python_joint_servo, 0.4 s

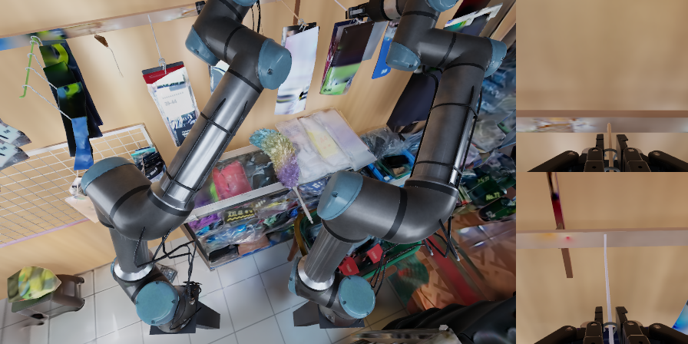R joints 66 -77 53 -115 -55 154, 739 -314 691, 80 28 -53, 33 -94 -1, 17. L joints 46 -71 36 -90 -41 134, 694 100 728, 80 28 -53, 33 -95 0, 17. Camera -97 7 1092, 54 -2 -84, -3 -100 1
right.servo_j([1.160, -1.347, 0.921, -2.003, -0.953, 2.688])
right.gripper.move(0.017)
left.servo_j([0.806, -1.239, 0.622, -1.576, -0.714, 2.335])
left.gripper.move(0.017)

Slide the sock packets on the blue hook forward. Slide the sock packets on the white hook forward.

right.servo_j([1.133, -1.392, 0.963, -1.990, -0.933, 2.667])
right.gripper.move(0.012)
left.servo_j([0.751, -1.298, 0.681, -1.521, -0.683, 2.264])
left.gripper.move(0.012)
